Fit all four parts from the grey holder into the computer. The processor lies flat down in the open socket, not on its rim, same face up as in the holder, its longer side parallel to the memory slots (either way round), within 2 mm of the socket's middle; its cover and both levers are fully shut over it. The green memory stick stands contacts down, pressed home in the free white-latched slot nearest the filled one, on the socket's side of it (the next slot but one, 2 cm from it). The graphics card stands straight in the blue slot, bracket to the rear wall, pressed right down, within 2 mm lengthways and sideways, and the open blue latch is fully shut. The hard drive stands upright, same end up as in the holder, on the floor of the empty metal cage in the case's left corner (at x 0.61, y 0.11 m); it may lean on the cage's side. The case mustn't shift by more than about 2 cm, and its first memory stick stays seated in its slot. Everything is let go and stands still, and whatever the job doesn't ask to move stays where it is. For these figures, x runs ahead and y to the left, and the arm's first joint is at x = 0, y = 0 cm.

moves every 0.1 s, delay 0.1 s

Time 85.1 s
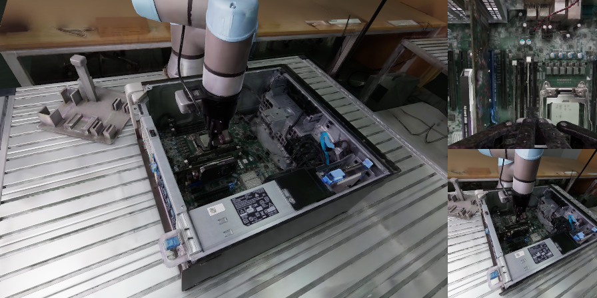C549 R507614344500600500458500591000

R500504500
R500504500
R500503500
R500503500
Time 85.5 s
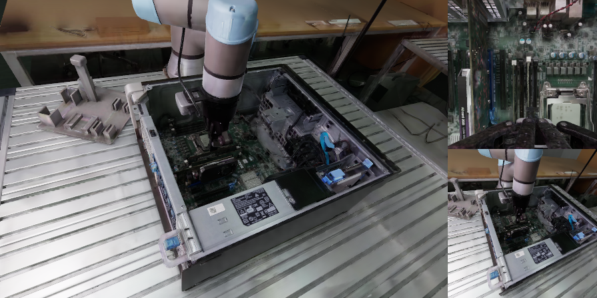C549 R507616344500600500458500591000

R500502500
hold
hold
hold
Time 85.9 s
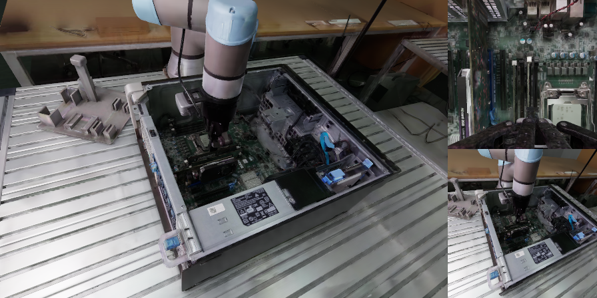C549 R507616344500600500458500591000

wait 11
R501495501
R501489502
R500471501
R500454499
R491438490502500496500
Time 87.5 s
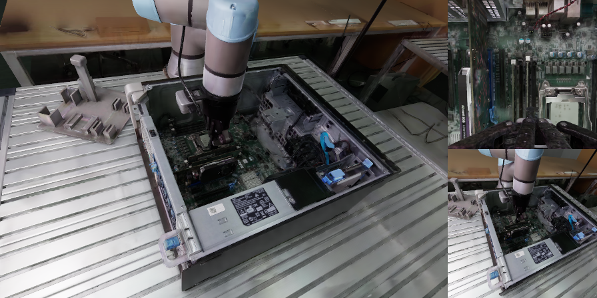C549 R507613345500600501458499591000

R483427481503500492500
R471419470505500488500
R462414461507500484500
R450422450508500481500
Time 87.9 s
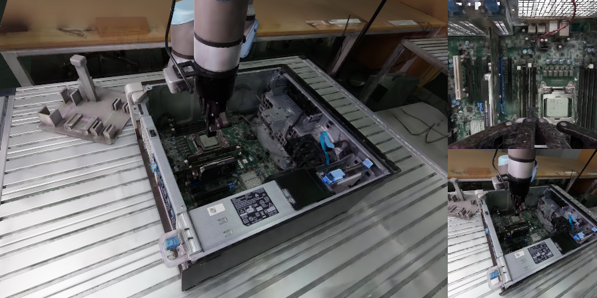C549 R504598341505600503458499591000

R441432440509500479500
R435456435510500478500
R432477432509501478500
R437490438508501481500
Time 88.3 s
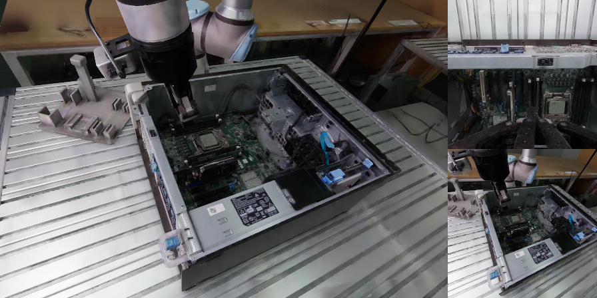C549 R491581327521597511458499591000

R444498444507501483500
R457508458505500487500
R468516469504500490500
R481520482502500494500
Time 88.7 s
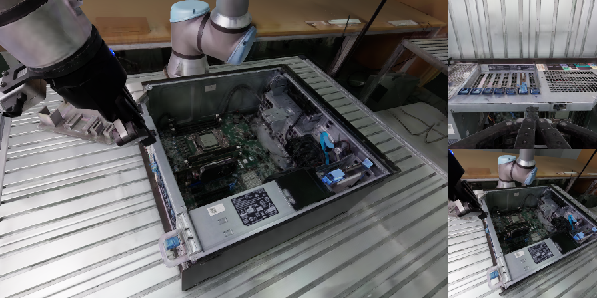C549 R477580314535592517458499591000

R491522491
R496517496
R499511498
R500507500
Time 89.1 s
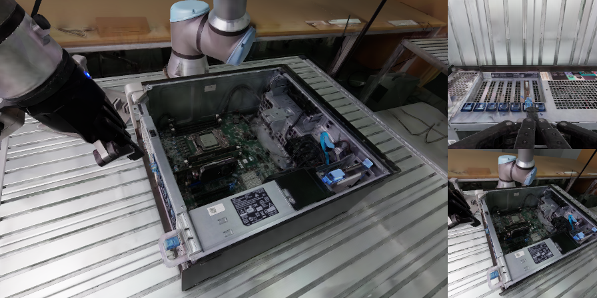C549 R474585311539591518458500591000

R500503500
hold
hold
hold
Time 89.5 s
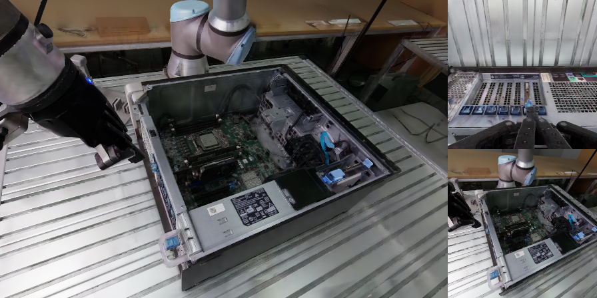C549 R474587311539590518458500591000

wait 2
R501505501
R503510501
R505517502
R507523503
R506523503
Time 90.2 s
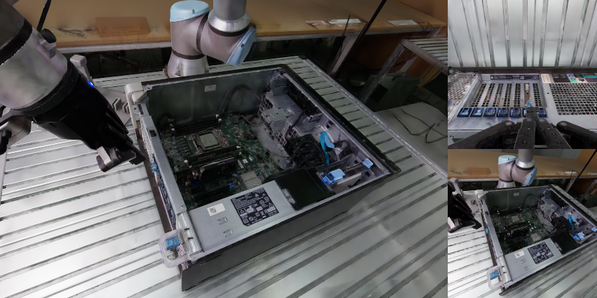C549 R474588311539590518458500591000

R505523502
R504520502
R503517501
R504514502
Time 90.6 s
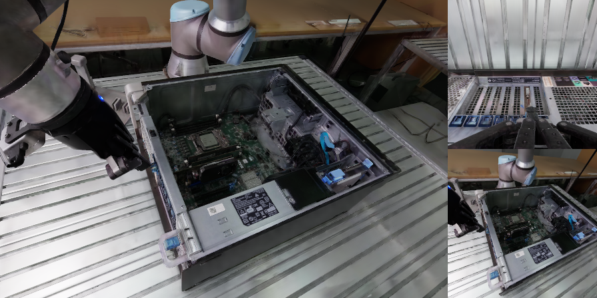C549 R476594311539590518458500591000

R505511502
R506508503
R507506503
R507504503
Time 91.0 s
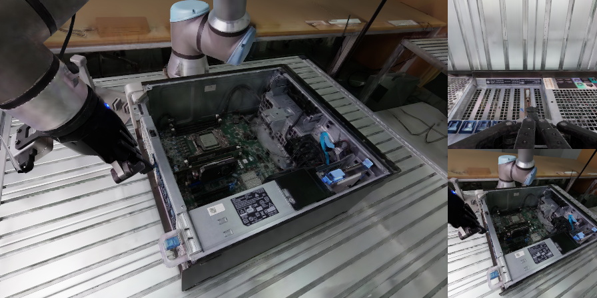C549 R476597312539590518458500591000

R507503503
R506502502
R504501501
R503500501
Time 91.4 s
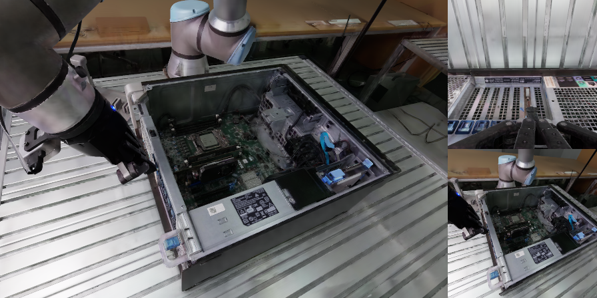C549 R478598312539590518458500591000

R503500501
R503500501
R503500501
R503500501
R503500501
R502500501
R502500501
R502500501
R502500501
R502500501
R502500501
R502500501
R496501498500500501539
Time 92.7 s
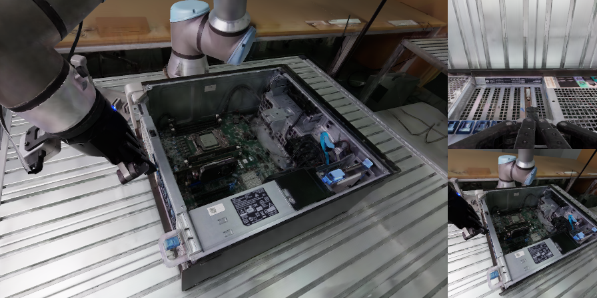C549 R478598312539590518458500591000

R490502495500500501539
R485492493500500501539
R481482492500500501539
R482469492500500500529
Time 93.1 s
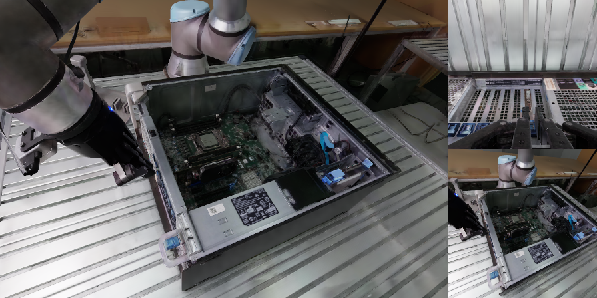C549 R476597312538591518458500591018

R484460493500500500513
R487462494
R490466495
R493476497
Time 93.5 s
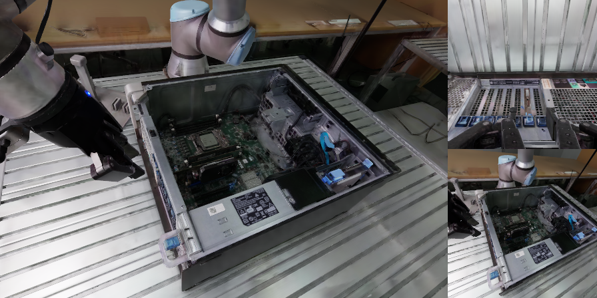C549 R472590310539591518459500591039

R496485498
R498491499
R499495500
R499497500
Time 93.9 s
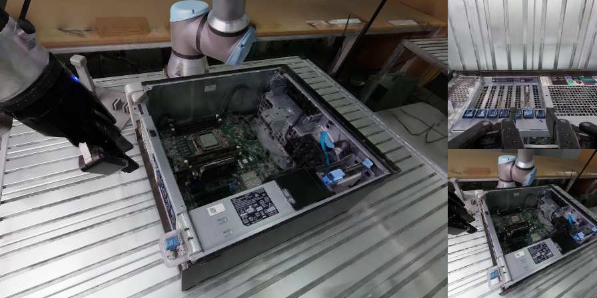C549 R471585309539591518459500591039

hold
hold
hold
hold
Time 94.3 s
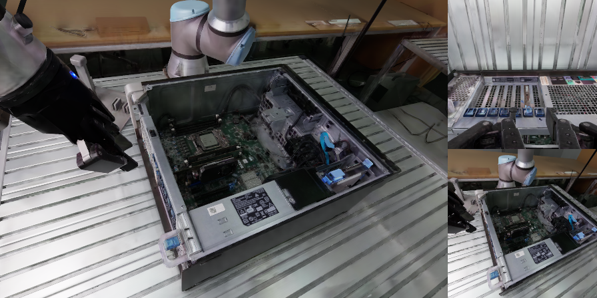C549 R471584309538591518459500591039

hold
hold
hold
hold
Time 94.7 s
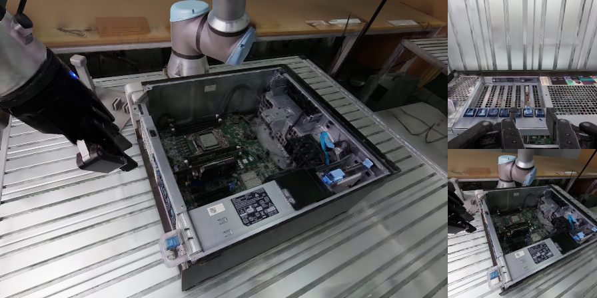C549 R471584309538591517458500591039

hold
hold
hold
hold
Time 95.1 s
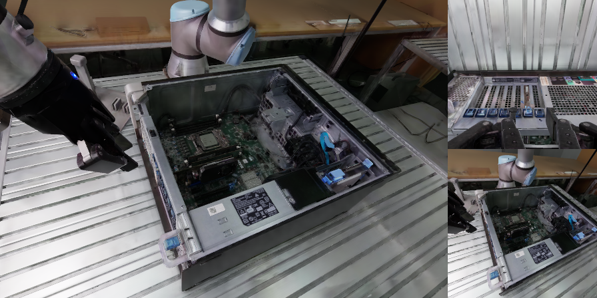C549 R471585309538591517458500591039

hold
hold
hold
hold
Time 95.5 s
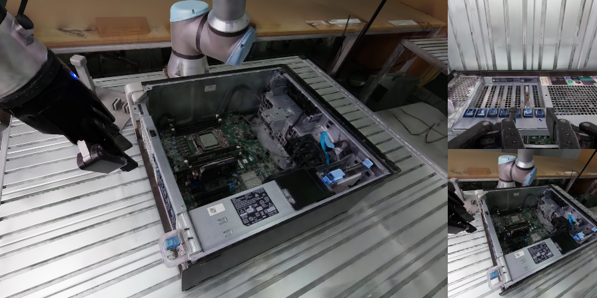C549 R471585309538591517458500591039

done
